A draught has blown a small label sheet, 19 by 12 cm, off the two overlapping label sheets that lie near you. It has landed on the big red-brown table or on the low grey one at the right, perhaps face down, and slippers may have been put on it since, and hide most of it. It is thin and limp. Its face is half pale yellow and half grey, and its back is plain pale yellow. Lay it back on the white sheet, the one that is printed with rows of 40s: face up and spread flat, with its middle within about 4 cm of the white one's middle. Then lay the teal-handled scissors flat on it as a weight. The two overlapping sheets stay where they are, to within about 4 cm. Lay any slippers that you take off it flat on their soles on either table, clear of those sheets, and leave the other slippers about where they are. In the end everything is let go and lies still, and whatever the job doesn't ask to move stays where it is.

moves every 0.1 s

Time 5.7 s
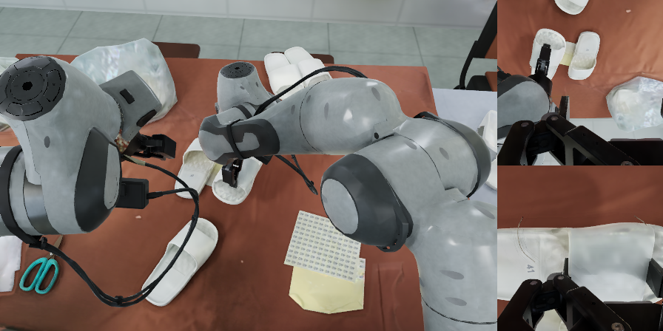C550 R496721425500600499461499408071e552602334 L456639374503586550400500507088e458600223

hold
hold
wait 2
R523499510 L502517518497491499500
R545498521 L504534537493482498500
R559497528 L506545551492479499500
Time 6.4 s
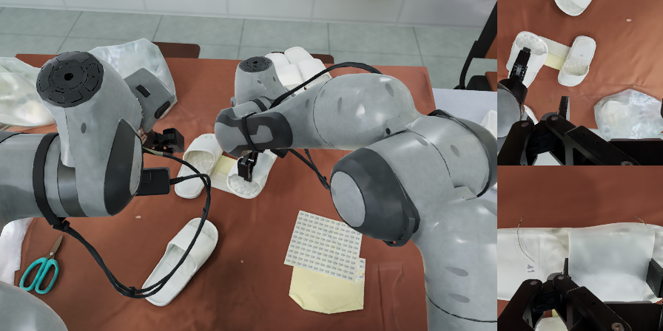C550 R509721431500600500460500408071e556602335 L457649384497590544401502490088e461591234

R553497524 L506539550493480498500
R547497521 L505535543493480498500
R550497523 L505537542492480498500
R552497525 L505539546492480498500
R551498525 L504538546493480498500
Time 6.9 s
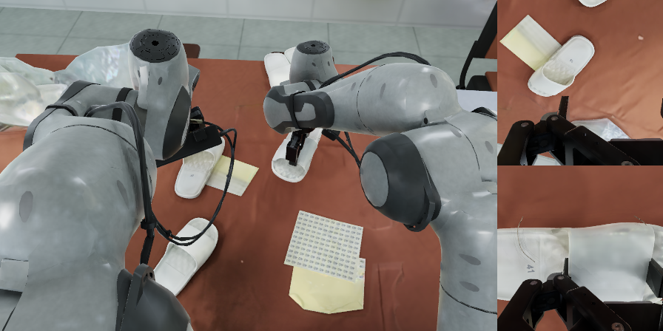C550 R538719443500600500461500408071e566603339 L461671407487595528412502453088e468573275

R547505524500500499490 L505537545494480497500
R545511523 L506538545494480496500
R527528515 L505539545494480495500
R512540508 L505538546495480495500
R500534503 L505538545495480495500
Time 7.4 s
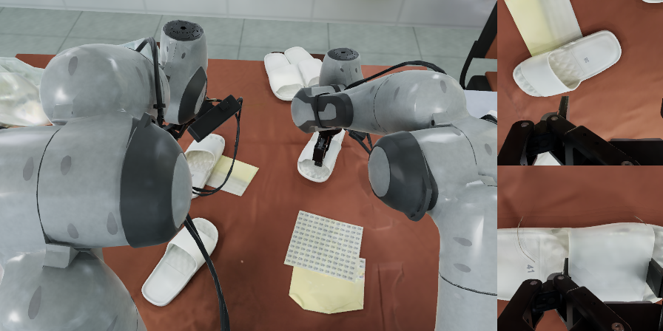C550 R554732450500600499461499408071e571610345 L465692429489599513437503423088e463578314

R500520502 L506538544495480494500
R502502502500500500516 L506538545495480494500
R500499500500500500516 L506538545496480494500
R500499500500500500516 L507538545496480494500
R500500500500500500510 L507539545496480493500
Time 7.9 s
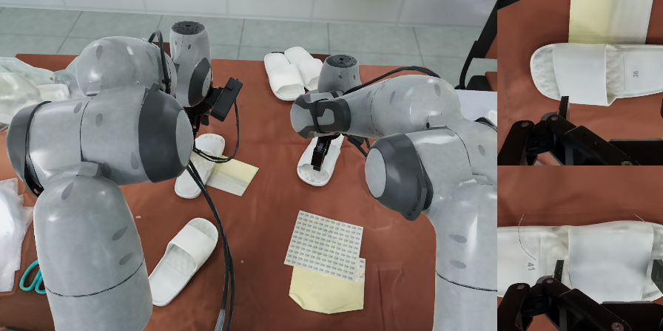C550 R554734451500600500461500408086e571613347 L468711450497600503468502405088e459594341

L504522527497489496500
L501505509
L500492497
L500495497
L500503499
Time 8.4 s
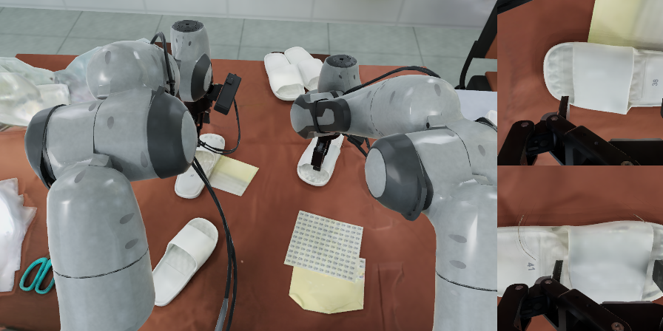C550 R554734451500600500461500408088e571613347 L470717456500600500477500403088e459601348

L501502501
L500498501
hold
hold
hold
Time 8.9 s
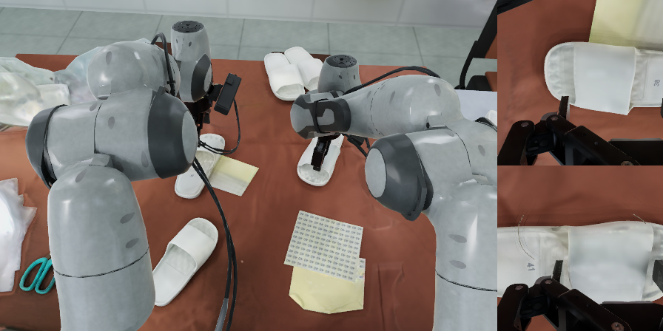C550 R554735451500600499461500408088e571613347 L470717457500600500477500403088e459603349

hold
L503515502500502500500
L506531504500504500500
L505542505500503500500
L500539505
L497524503
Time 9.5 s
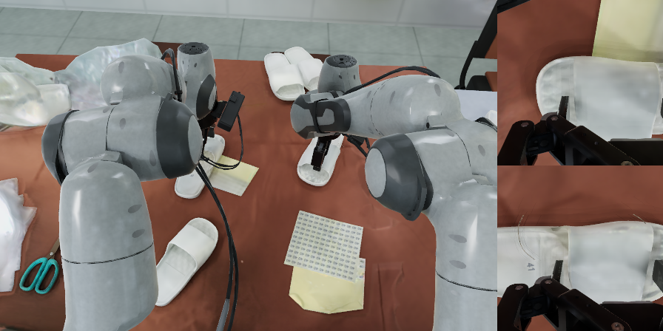C550 R554735451500600499461500408088e571613347 L471733457500600499474499404088e460609354

L499515502
L501506502500501500460
L500502502501500500460
L499500502501500500460
L499501500500500500460
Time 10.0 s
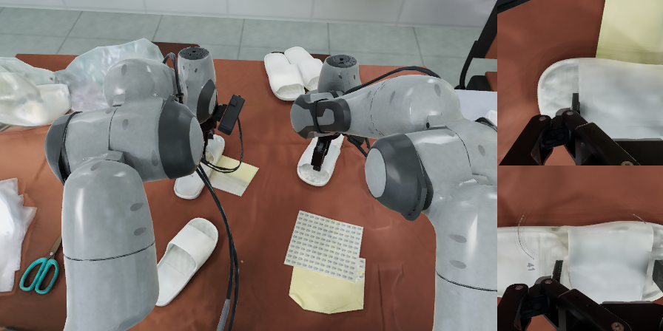C550 R554735451500600499461500408088e571613347 L471735458500600500473500404068e460611355

L499501499500500500460
L499501499500500500460
L499493500500500500460
L499484500
L500466500
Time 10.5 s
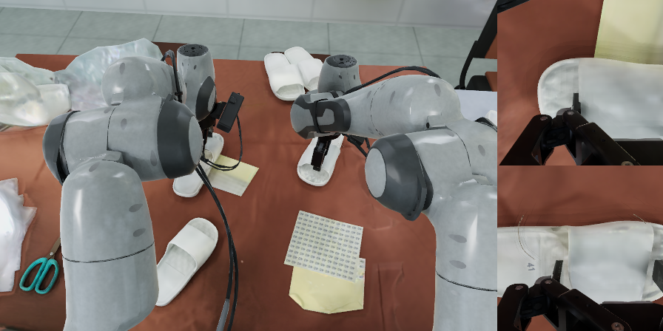C550 R554735451500600499461500408088e571613347 L471731458500600500473500404067e460609354

L501455499
L501471499
L501494499
L502508501
L501502502
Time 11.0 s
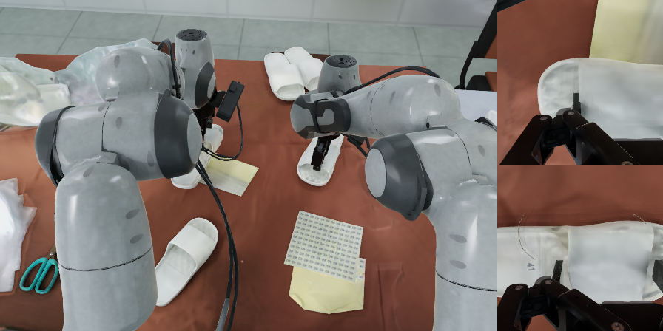C550 R554735451500600499461500408088e571613347 L471722457500600500473500404067e460605350

L500495502
L500497501
hold
hold
hold
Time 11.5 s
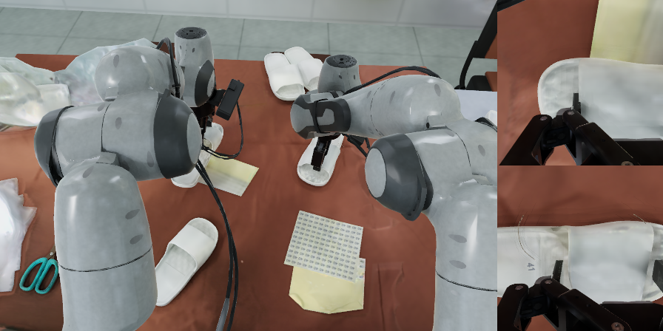C550 R554735451500600500461500408088e571612346 L471722458500600500473500404067e459604350

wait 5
R499477499500505500500 L477499495
R497453499500509500500 L454497490
R481449491500521500489 L439496486
R465465484499531500489 L445495486
R453493481500534499482 L452497488
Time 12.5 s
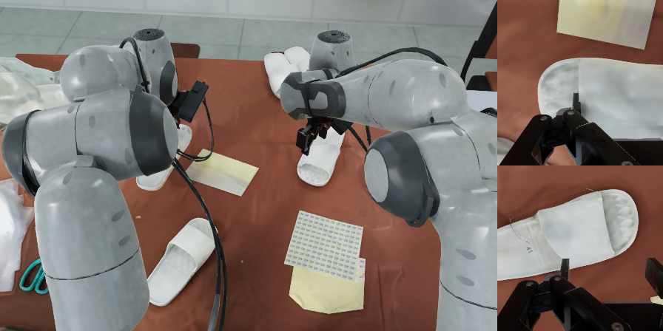C550 R543717448500600500430500429076e567604340 L446720454501600500474500404067e452602347

R453500483500537499491 L449497488
R454499483500537500483 L448503488
R453499482500536500491 L451509488
R453499482500537500484 L472526493
R453500482500537499491 L488538498
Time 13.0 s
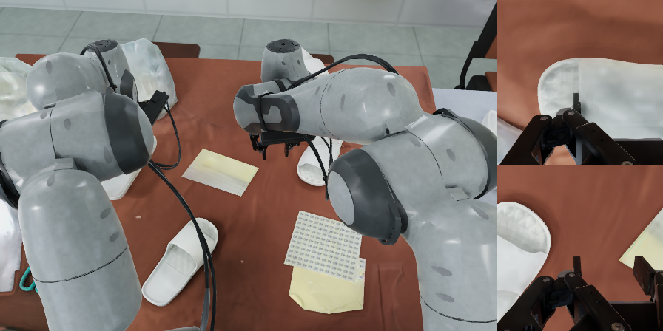C550 R517717439500600500400500493052e554604336 L423727449501600500474500404066e444603347

R457511485500536499484 L501533502
R460523487500536499491 L500519502
R477539494500526500490 L498502500500500501522
R490545499501517500500 L499499499500500501522
R501526502500509501500 L499499499500500501522
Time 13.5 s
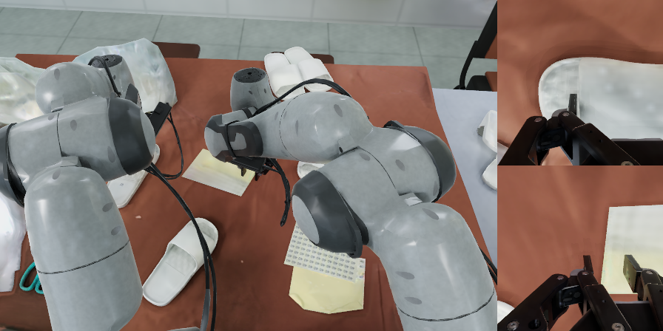C550 R504734435501600500409501541036e544611337 L424734450501600500473500404078e444608350

R499505501 L499499499500500501515
R497491500 L499499498500500501505
R499496498
R500502499
hold
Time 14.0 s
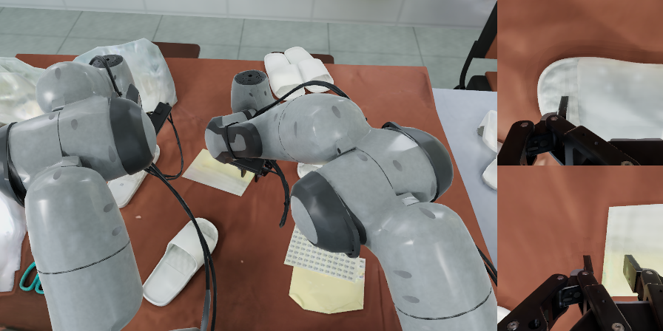C550 R503733435500600500409500542036e544612337 L424734450500600500473500404088e444607350

R499498500
hold
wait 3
R500503500
R500506501
R500508501500501499500
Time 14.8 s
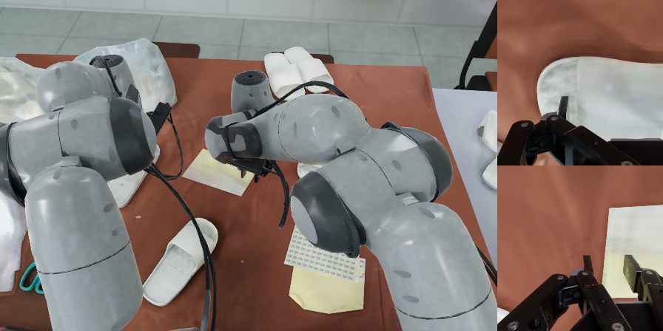C550 R503734435500600499409500542036e543612337 L423734450500600500473500404088e444607350

R499508502
R499508502
R501507502501501500500
R501507502
R501507501
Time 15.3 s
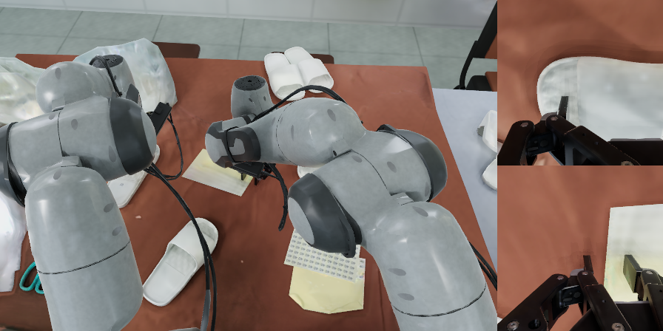C550 R504738435500600500410500543036e543614339 L423734450500600500473500404088e444607350

R500508500
R499509501
R499508501
R500500500
hold
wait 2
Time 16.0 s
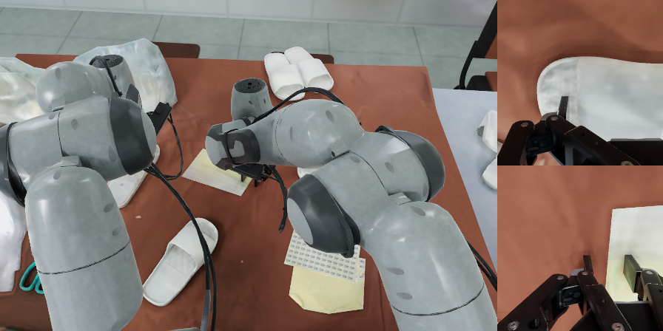C550 R504739435500600500410500543036e543615339 L423734450500600500473500404088e444607350

R500501500500500500464
R500500500500500500464
R500501500500500500466
R501502499500500500476
R501497499500500500485
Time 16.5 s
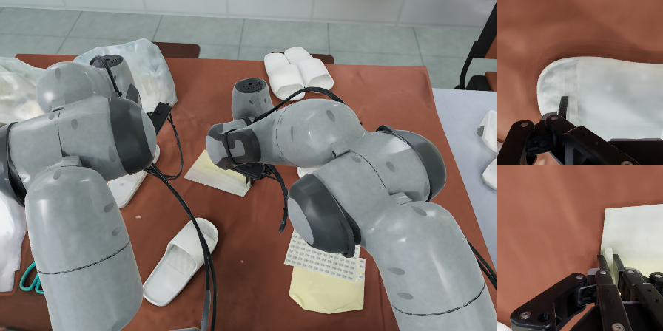C550 R504739435500600500410500543009e543614339 L423734450500600500473500404088e444607350

R499491500500500500492
R499481500500500500492
R499475500500500500492
R500484500
R501496500
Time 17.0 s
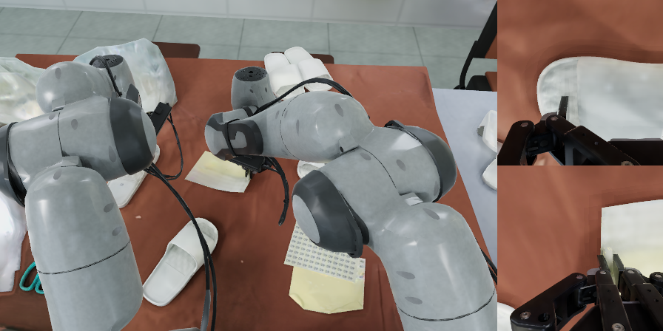C550 R503732434500600499410500543009e544611337 L423734450500600500473500404088e444607350

R500503501
R499500502
R499497502
R500498502
hold
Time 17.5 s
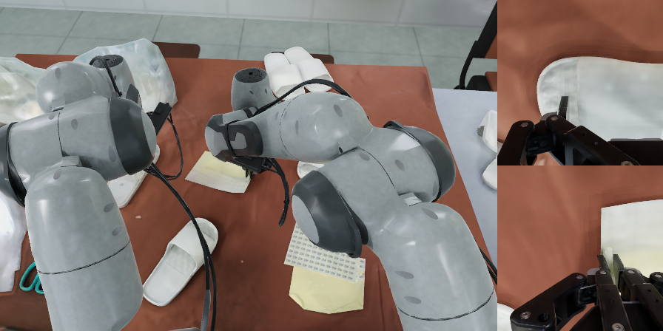C550 R504732435500600500410500543009e544610337 L423734450500600500473500404088e444607349

hold
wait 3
R499478500500499500492 L500477500500502500500
R499456500500498500492 L500454500499504500500
R501441497499497500492 L495443486499509500500
R503445495 L491451475499513499500
